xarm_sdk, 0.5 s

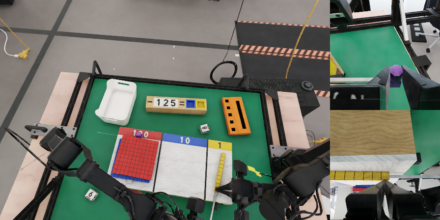R -126 -171 113, 3 79 -61, -100 6 2, 0. L -266 -130 116, -20 -86 -48, -97 23 -1, 13. Camera -198 21 824, 45 3 -89, 9 -100 2
right.set_servo_cartesian([-126.2, -170.5, 113.3, 178.0, 52.5, -95.0])
right.set_gripper_position(0)
left.set_servo_cartesian([-266.0, -129.9, 116.4, -179.3, -61.4, -103.6])
left.set_gripper_position(144)

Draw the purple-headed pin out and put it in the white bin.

right.set_servo_cartesian([-125.1, -173.3, 107.2, 179.2, 51.3, -93.6])
left.set_servo_cartesian([-293.7, -123.3, 117.5, -180.2, -61.4, -102.7])
left.set_gripper_position(0)
